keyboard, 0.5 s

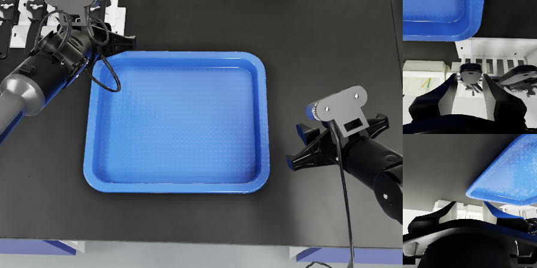R 184 710 281, -29 71 64, -91 0 -41, 38. L -196 741 475, 3 69 73, -100 3 1, 38. Camera 846, 0 94 35, 100 0 0

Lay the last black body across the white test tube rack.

L> a9 r36 s43
